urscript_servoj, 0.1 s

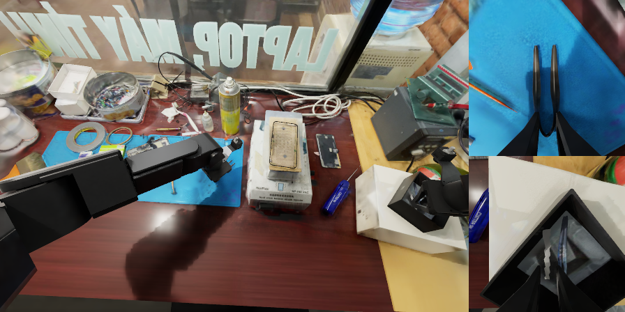R joints 16 65 16 -113 -64 -31 62, 367 -417 144, 14 -2 -99, -7 -100 1, 17. L joints 37 -22 -75 75 45 4 -66, 502 83 15, 6 -7 -100, -77 -64 0, 17. Torso joints 20. Base. Camera 218 24 630, 49 0 -87, 1 -100 0
servoj([0.2712, 1.1398, 0.2733, -1.9717, -1.1186, -0.5410, 1.0743]) # right
rq_move(211) # right
servoj([0.6413, -0.3829, -1.3051, 1.3096, 0.7865, 0.0695, -1.1565]) # left
rq_move(211) # left
set_torso([0.020])
set_base([0.000, 0.000, 0.0000])

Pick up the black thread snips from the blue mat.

servoj([0.2822, 1.1599, 0.2523, -1.9952, -1.1421, -0.5619, 1.0875]) # right
rq_move(207) # right
servoj([0.6343, -0.3925, -1.3037, 1.3345, 0.7908, 0.0771, -1.1850]) # left
rq_move(255) # left
